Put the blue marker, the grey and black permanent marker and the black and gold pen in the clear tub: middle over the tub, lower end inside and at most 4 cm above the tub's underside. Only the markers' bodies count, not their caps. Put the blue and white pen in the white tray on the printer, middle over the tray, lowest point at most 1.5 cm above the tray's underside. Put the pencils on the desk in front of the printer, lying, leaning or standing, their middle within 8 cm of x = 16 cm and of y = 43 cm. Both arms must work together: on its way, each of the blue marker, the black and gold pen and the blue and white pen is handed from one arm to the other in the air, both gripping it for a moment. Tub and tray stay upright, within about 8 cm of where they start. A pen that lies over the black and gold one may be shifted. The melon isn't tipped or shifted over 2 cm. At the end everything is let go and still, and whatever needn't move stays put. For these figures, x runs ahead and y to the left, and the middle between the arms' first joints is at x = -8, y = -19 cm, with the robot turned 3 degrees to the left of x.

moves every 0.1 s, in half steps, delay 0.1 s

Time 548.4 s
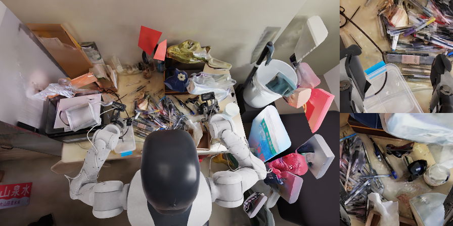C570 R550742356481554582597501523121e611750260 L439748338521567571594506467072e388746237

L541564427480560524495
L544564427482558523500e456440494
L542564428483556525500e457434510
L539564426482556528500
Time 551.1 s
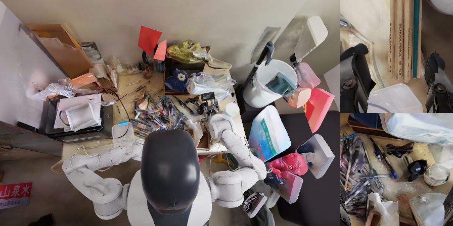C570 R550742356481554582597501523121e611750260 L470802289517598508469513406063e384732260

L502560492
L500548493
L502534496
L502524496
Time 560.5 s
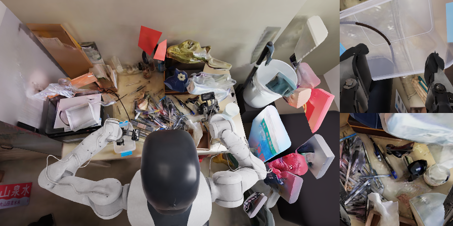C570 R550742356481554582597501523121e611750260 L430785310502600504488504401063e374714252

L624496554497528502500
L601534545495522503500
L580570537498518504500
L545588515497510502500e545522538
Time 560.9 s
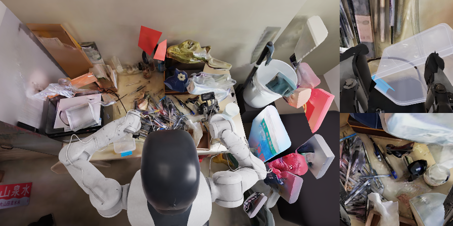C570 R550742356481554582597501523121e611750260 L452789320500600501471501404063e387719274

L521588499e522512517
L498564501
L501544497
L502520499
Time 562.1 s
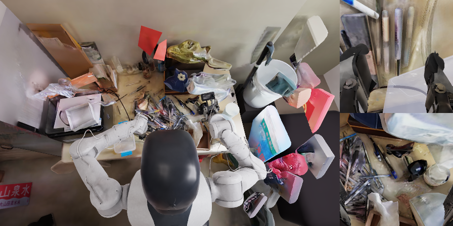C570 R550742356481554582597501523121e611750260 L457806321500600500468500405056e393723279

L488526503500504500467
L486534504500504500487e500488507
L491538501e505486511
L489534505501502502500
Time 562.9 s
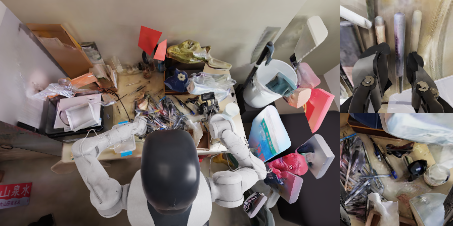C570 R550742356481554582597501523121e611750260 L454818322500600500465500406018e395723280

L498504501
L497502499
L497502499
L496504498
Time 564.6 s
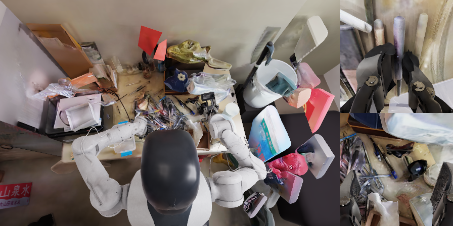C570 R550742356481554582597501523083e611749260 L454818322500600500465500406009e395721282

R500500500500500500460e513486501 L499504494497500499493e500490504
R500500500500500500463 L497504495
R500500500500500500479 L512478497
R500500500500500500491 L527452502
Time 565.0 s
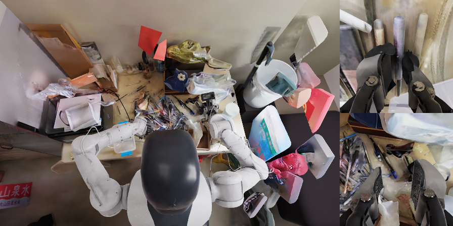C570 R550742356481554582597501523031e612748260 L454818322500600499465500406009e396719283

L545410515502490499493
Re520476502 L549382519503478498493
Re523472502 L537368517504464495493
L520366513504450495493
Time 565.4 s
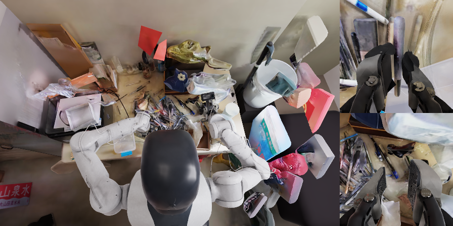C570 R550742356480554582597501523026e614746260 L462800322500600498478498403009e396711286

L493392511506442494493e474430488
L479420508507438493493e465440477
R488522507494494490500 L456452502508436497493
R479544516486488481500e501472547 L448472497507438496493
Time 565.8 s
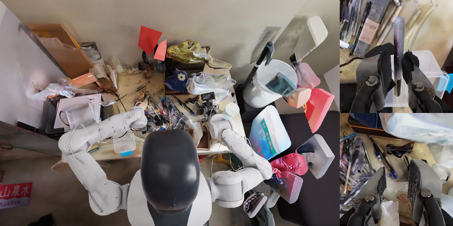C570 R550743356481555581597500523026e615744262 L460781324504600502522501402009e391700283

R465570527475482468500e484468576 L443488491506438494493
R460584534470478460500 L438496492508436495493
R450588536467476459500 L437502490508436495493e458488444
R448588537467478459500 L437502490508436495493e462488443
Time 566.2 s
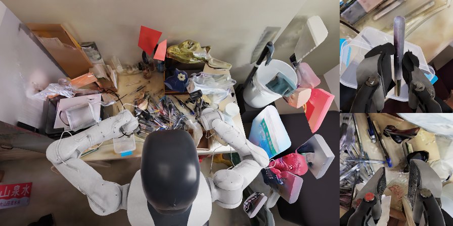C570 R543759361486573566591483538026e610740276 L448779323504599510564505424009e382699273

R450592536468478461500e433470589 L433502490507438496493
R456596535471478461500e437454584 L436504488507438496493
R477602531477482467500 L436504488507436496493
R485608526481486474500 L437502490507436496493
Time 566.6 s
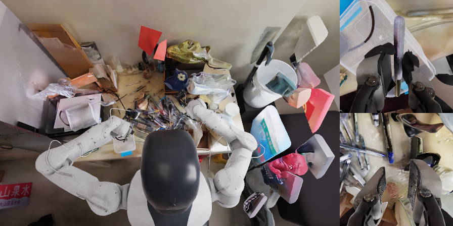C570 R534779368499588547576470557026e596736292 L434780322501599516592506462009e375698262

R499600513489494486500 L444502493507446496493
R505584504494498494500e490500504 L455502493507456496493
R511562498e504492502 L469500496505468497493
R514540500 L479500497503480498493
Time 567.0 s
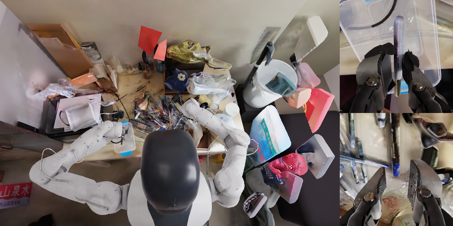C570 R533798370505591541571468563026e590737295 L423781320496598520600504499009e372699253

R508518502 L490498499502490499493
R503508498
hold
hold
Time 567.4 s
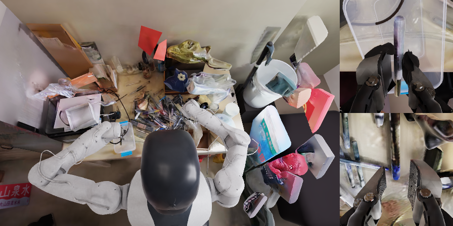C570 R534801370505591541571468563026e590737295 L421781320495598521600504505009e371699251

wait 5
R509510492 L496524500
R519520486500498500500 L493548500
R518538498 L492578495
R509550514 L497592495
R503552519e482502509 L499600491
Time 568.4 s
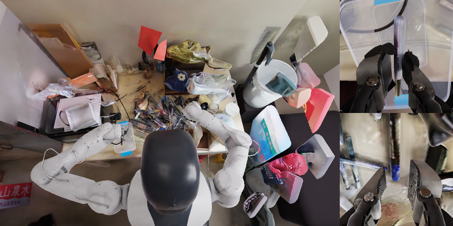C570 R537806370505591541570468564026e592738294 L420791321495597522600503506009e372702252

R502546518e482500509 L501600490
R503530517 L501580490
R500522512 L500560493
R499516506 L501538497
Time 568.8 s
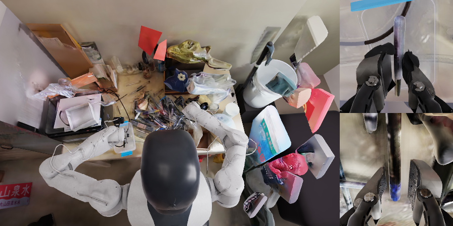C570 R538814373505591541570468563026e589739295 L420808320495598521600503506009e374708256

R500512504 L500526496
R499506503 L501514497
L502508499
L503504498
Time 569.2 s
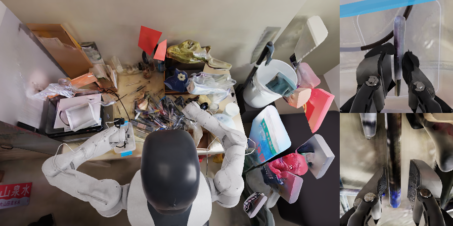C570 R538816374505591541570468563026e588740295 L420812320495598521600504506009e374710257

L503502498
L502502499
hold
L502504499e500508496
L502502499e500508496
L502502499
hold
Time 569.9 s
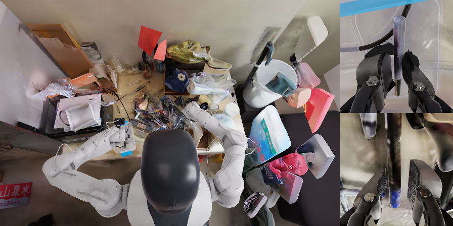C570 R538816374505591541570468563026e588740295 L420812320496598521600503506009e374711257

hold
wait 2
R498506497500500500474 L500500500500502500522
R495508496500500500474 L500500500500502500522
R495504496500500500485 L499474498500500500516
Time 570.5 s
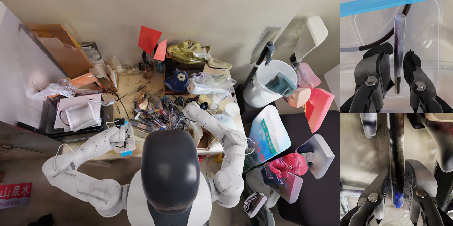C570 R538816374505591541570467563015e588740295 L420812320496598521600503505020e374711256

R495504496500500500485 L499448498
R495504496500500500486 L500414504
R497504495 L501390506
R499480491 L505380511
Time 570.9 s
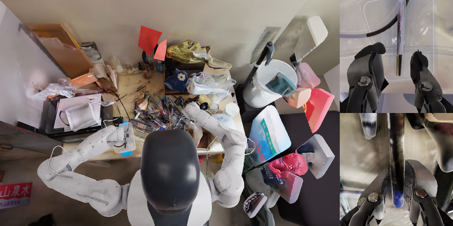C570 R538816374506591542570467563015e588740295 L420800319495598519600504505029e373706254

R502456485 L507380515505500497500
R493416474498500504490 L536400534509496487500
R478388462498502508490 L561418552512492478500
R433402462493510526490 L583452564515492474500
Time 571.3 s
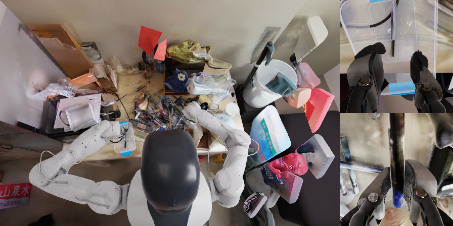C570 R537806368505592539571469563015e591737294 L425779323501597522600497508029e371701252

R399430464483518541490e491482515 L588474572515490472500e519536542
R383448465478522547490e477492517 L595490568512488471500e523548544
R382450470479522549490 L595492568513488468500
R381456468475522551490 L595492565513490468500
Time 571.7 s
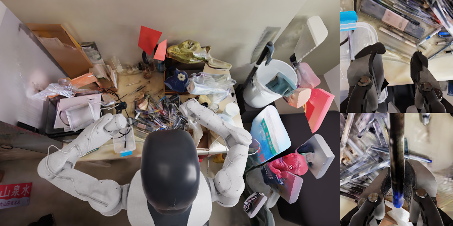C570 R517793360483595527584500555015e590735296 L443773338519592534596475514029e375707260

R382460466475524551490 L594490566511488469500
R382460466475524551490 L593496565511490472500
R380460462474524552490e464538487 L591500566512490474500
R397466468477520543490e465536486 L574522558508492479500
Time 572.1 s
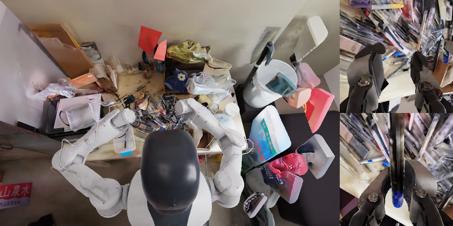C570 R493785352452587515584540535015e583742295 L462770352534583545587454518029e382717269

R417474474482516535490 L559542548503496486500
R439480482486512527490 L538550535
R458486486490508518490 L528544525
R480490494496504509490 L517534515
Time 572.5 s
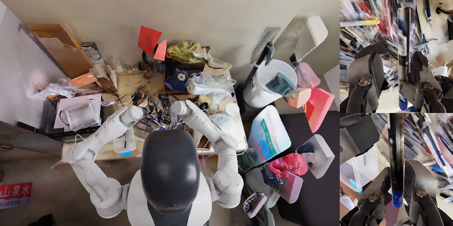C570 R478780348435575512576562521015e578749292 L473777362539578548582447519029e390725275

R492494498 L512524511
R498494501 L506514506e505494508
R498494501 L503506501e499492506
R498494501
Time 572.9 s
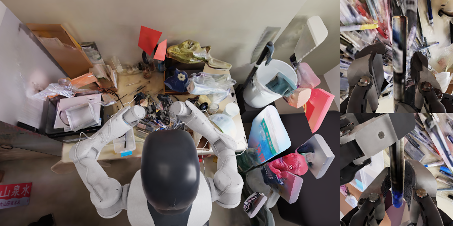C570 R476780347434574512575564519015e576750291 L475781363539578548582447520029e393726277

R498494501
R498496501
R498496501
hold
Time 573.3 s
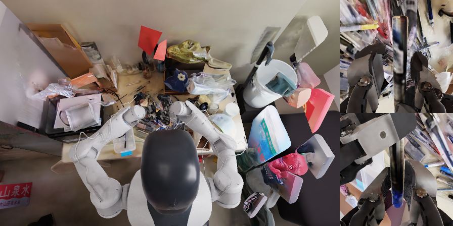C570 R476779347434574512574564519015e576750291 L475781363539578548582447519029e393726277

hold
L500500500500500500472
L500500500500500500472
L500500500500500500484
L500502500500500500487
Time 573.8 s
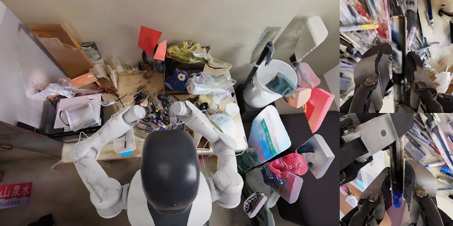C570 R476779347433574512574564519015e576750291 L475781363539578548582447519015e393725277

L500502500500500500487
L500502500500500500487
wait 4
R501500502500500500514
R500500500500500500511
R500500500500500500508
hold
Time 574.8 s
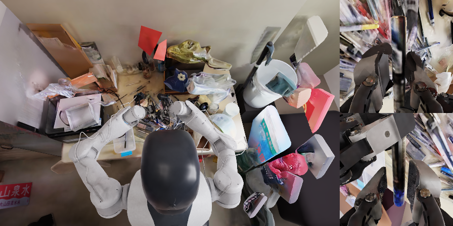C570 R476779347433573512574564519024e577750291 L475782363539578548582447519015e393726277

R502504499 L500496500
R502504499
R518488498
R533472496
R567488529509496487500 L479496485501498506490
R589512555518490477500 L456494468500494512490
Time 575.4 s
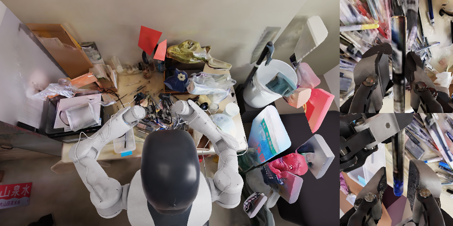C570 R480776347434574512575563521025e580748292 L474781363538579548583448520015e392725276

R601538578523490469500 L430494449499490517490
R599552582525488468500 L415492435501490521490
R599558582525488468500 L406492429500490523490
R598556580524488466500 L406492429500488523490e444410460
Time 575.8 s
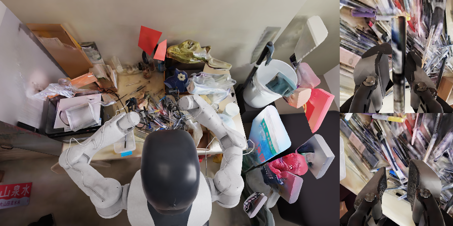C570 R499782362448583520582542538025e585741295 L458780352524583551587459526015e383720268

R593562581524488466500 L406492429500488523490
R590566580525488468500 L400490431500490526490
R568572563521490470500 L402494430500490526490
R546572547517490475500 L403496431502490525490
